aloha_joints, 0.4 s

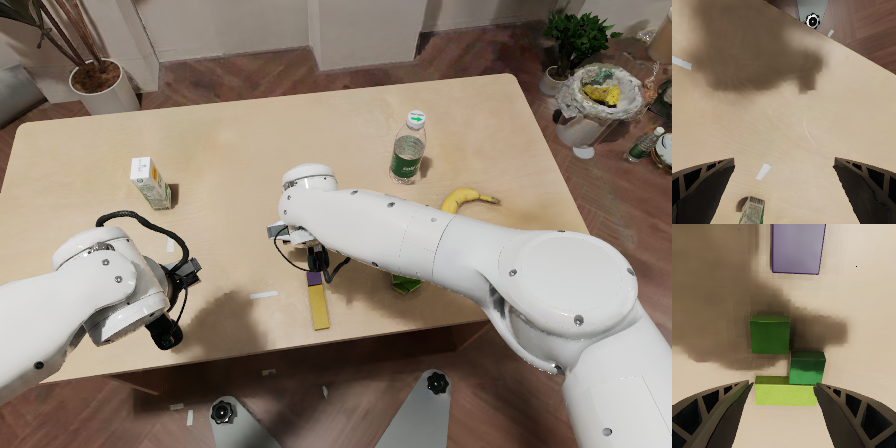R joints -14 -83 -14 -56 -41 -29 51, 559 17 44, 33 3 -94, -9 100 0, 43. L joints 3 -28 14 -113 29 -4 -72, 428 255 132, 30 17 -94, -48 88 0, 70. Camera 175 13 772, 47 -6 -88, -11 -99 1
[0.045, -0.497, 0.248, -1.964, 0.512, -0.073, -1.263, 0.88, -0.238, -1.456, -0.246, -0.978, -0.716, -0.509, 0.889, 0.55]

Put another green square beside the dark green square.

[0.045, -0.497, 0.248, -1.964, 0.512, -0.073, -1.263, 0.88, -0.188, -1.291, -0.262, -1.074, -0.765, -0.580, 0.805, 0.56]
